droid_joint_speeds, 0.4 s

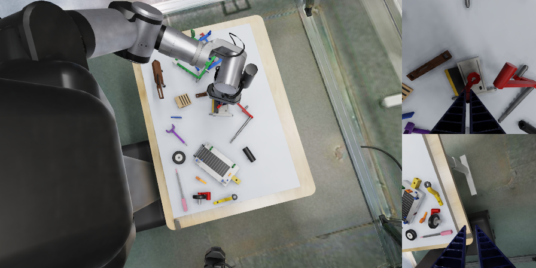R joints 5 -82 33 -132 -46 48 -19, 200 -292 153, 24 15 -96, -28 -93 -22, 17. L joints -37 33 -40 -70 47 74 0, 357 206 43, 0 -1 -100, 86 -51 0, 8. Camera 211 -50 995, 4 16 -99, 97 -24 0

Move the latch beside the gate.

[0.00, 0.00, 0.00, 0.00, 0.00, 0.00, 0.00, 0.84, 0.00, -0.01, -0.01, 0.02, -0.01, -0.02, 0.00, 1.00]
